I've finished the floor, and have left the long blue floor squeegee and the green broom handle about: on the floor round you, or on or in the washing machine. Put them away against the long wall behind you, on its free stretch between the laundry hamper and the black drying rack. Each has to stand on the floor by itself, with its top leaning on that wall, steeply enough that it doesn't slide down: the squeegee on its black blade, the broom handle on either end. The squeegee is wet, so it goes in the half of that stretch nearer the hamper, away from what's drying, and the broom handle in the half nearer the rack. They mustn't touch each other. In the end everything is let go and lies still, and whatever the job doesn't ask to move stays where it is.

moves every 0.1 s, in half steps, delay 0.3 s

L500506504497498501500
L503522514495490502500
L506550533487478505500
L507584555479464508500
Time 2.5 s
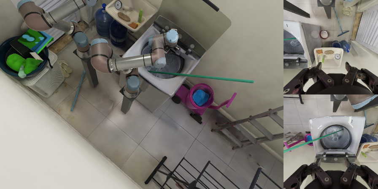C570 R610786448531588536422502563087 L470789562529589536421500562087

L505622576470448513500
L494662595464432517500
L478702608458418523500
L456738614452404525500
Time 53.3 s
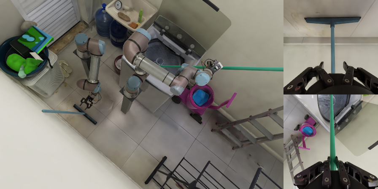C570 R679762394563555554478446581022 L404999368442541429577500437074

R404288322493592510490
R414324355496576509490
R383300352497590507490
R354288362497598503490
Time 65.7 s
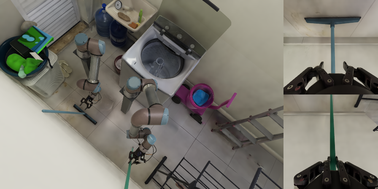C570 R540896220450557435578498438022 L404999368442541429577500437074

R500500500500500500540
R500500500500500500540
R500500500500500500540
R500500500500500500540
R500500500500500500529
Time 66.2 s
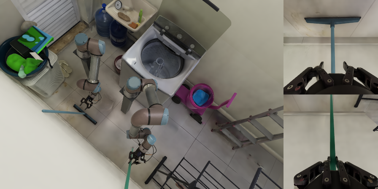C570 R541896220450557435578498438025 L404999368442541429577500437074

R500500500500500500513
R500500500500500500512
R500500500500500500508
hold
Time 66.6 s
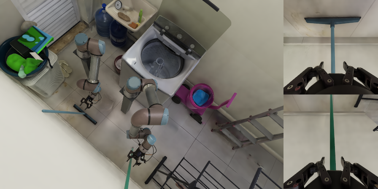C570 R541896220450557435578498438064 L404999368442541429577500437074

hold
hold
hold
hold
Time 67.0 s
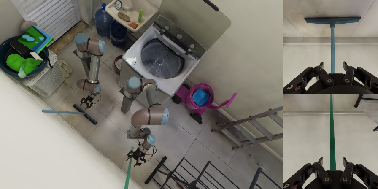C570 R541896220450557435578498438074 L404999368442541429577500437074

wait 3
R505494509
R513486516
R518480525
R522472529
R524468530
R525468533
R519472526
R519474526
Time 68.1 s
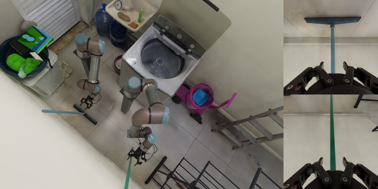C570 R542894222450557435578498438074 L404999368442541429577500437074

R521472526
R522472529
R524470530
R525468533
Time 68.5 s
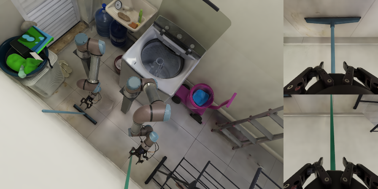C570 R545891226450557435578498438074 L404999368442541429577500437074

R525468533
R519474526
R514480519
R509486510
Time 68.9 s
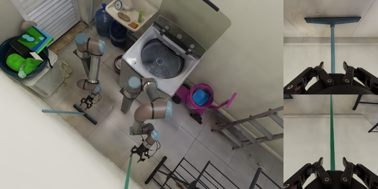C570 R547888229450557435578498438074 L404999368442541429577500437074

R506492507
R503494503
R502496501
R502496501
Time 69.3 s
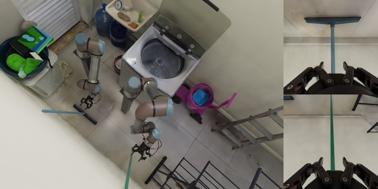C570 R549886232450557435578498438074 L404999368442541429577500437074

hold
hold
hold
hold
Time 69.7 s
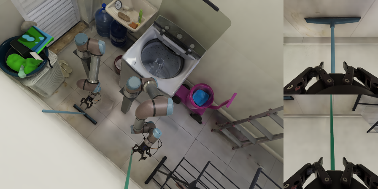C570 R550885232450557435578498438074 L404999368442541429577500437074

hold
hold
hold
hold
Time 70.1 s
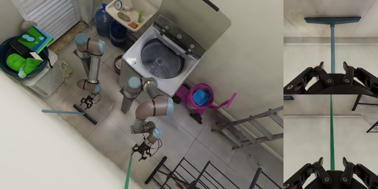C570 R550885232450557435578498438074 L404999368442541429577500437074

hold
hold
hold
hold
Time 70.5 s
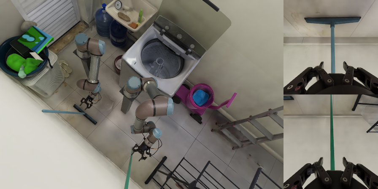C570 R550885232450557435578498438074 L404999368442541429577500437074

hold
hold
hold
hold
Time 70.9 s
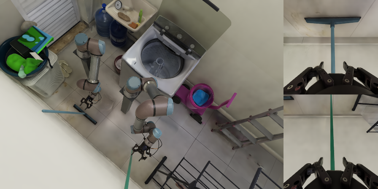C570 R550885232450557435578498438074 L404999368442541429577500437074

done
